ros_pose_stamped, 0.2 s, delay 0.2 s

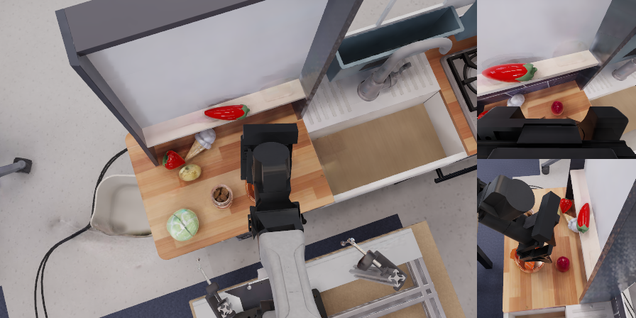R 317 -71 68, 73 -19 -65, -26 -96 -1, 44. Camera 154 41 966, 19 -7 -98, -29 -96 1
pose: {position: {x: 0.3173, y: -0.0708, z: 0.0682}, orientation: {x: 0.901, y: -0.123, z: 0.413, w: 0.051}}
gripper: {position: 0.0444}

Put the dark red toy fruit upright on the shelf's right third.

pose: {position: {x: 0.3144, y: -0.0727, z: 0.0641}, orientation: {x: 0.900, y: -0.127, z: 0.413, w: 0.057}}
gripper: {position: 0.0441}
